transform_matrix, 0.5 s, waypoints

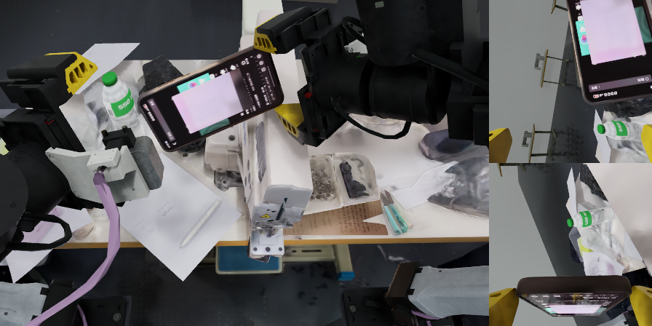R 208 -53 412, 60 61 -51, -40 -33 -86, 82. L 141 130 428, 89 -39 -24, -34 -20 -92, 94. Camera -90 0 706, 52 -3 -85, -4 -100 2
right matrix: 0.690 -0.399 0.603 0.208 -0.722 -0.328 0.610 -0.053 -0.046 -0.856 -0.514 0.412; gripper: 0.082
left matrix: -0.312 -0.336 0.889 0.141 -0.899 -0.199 -0.391 0.130 0.308 -0.921 -0.240 0.428; gripper: 0.094

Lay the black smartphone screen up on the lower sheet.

right matrix: 0.679 -0.335 0.653 0.215 -0.732 -0.242 0.636 -0.050 -0.055 -0.910 -0.410 0.445; gripper: 0.068
left matrix: -0.312 -0.336 0.889 0.141 -0.897 -0.204 -0.392 0.130 0.313 -0.919 -0.238 0.430
